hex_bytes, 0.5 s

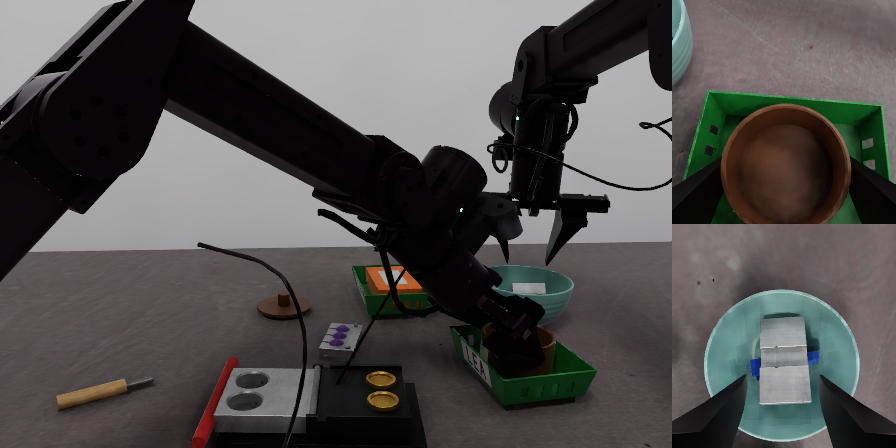R 245 214 720, 6 97 25, 98 0 -22, 47. L 184 261 566, 66 72 21, 29 1 -96, 74. Camera 307, 0 23 97, 100 0 0

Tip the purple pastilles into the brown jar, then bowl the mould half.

8008008008008008007E08047FE7FD800800800080
